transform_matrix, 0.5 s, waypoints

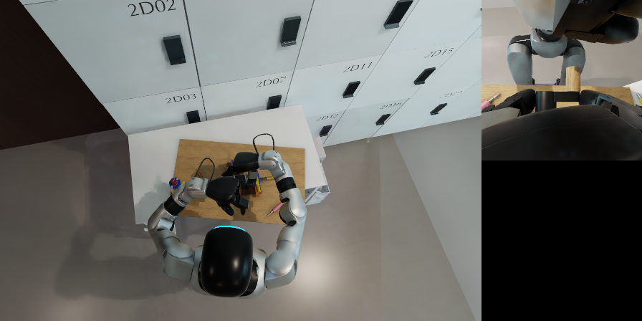R 274 3 203, -69 16 -70, 4 98 18, 47, tips -29 53 137, -29 108 128, -55 42 57. L 169 -7 256, -59 -44 -68, -7 -81 59, 31, tips 27 62 128, 32 102 127, 56 43 50. Camera -14 -21 1181, 36 2 -93, 8 -100 1
right matrix: -0.719 0.043 -0.694 0.274 -0.094 0.983 0.159 0.003 0.689 0.179 -0.702 0.203; gripper: 0.047; thumb: -0.029 0.053 0.137; index: -0.029 0.108 0.128; middle: -0.055 0.042 0.057
left matrix: 0.806 -0.071 -0.588 0.169 -0.393 -0.807 -0.441 -0.007 -0.443 0.587 -0.678 0.256; gripper: 0.031; thumb: 0.027 0.062 0.128; index: 0.032 0.102 0.127; middle: 0.056 0.043 0.050

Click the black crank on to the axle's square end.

right matrix: -0.727 0.041 -0.685 0.276 -0.107 0.979 0.172 0.005 0.678 0.198 -0.708 0.208; gripper: 0.000
left matrix: 0.798 -0.266 -0.541 0.157 -0.478 -0.826 -0.299 -0.023 -0.367 0.497 -0.786 0.254; gripper: 0.037
